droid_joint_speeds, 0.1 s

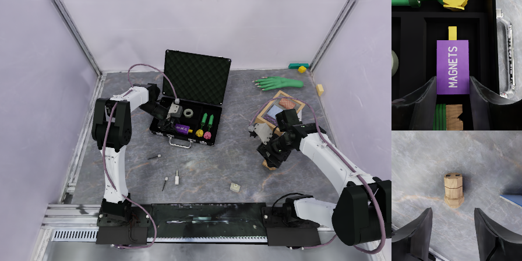R joints 9 72 46 -51 -11 -40, 207 -258 74, 18 23 -95, 78 -63 0, 52. L joints -9 130 95 -62 53 97, 380 125 26, -21 -78 -59, -97 24 2, 38. Camera -112 15 859, 49 3 -87, 1 -100 -3

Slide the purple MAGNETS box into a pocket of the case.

[-0.02, 0.00, -0.03, 0.03, 0.00, -0.03, 0.43, 0.00, 0.00, 0.00, 0.01, 0.00, -0.01, 1.00]
